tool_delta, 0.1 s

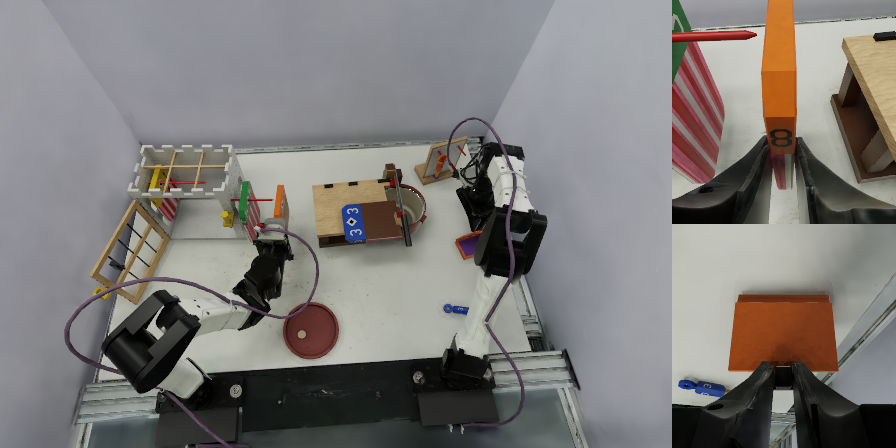R 388 908 507, 1 100 -4, 95 0 31, 12. L -151 838 456, 2 7 100, 100 0 -2, 14. Camera 995, -1 87 49, 100 1 0

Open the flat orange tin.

R501500501500500500488 L500498510502500500486
